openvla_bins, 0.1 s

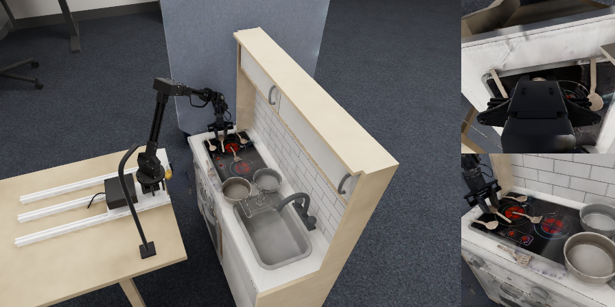R -38 -68 1267, 5 86 51, 98 -14 13, 26. Camera 864, 0 -71 -71

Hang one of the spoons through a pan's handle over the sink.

129 127 122 130 139 129 0
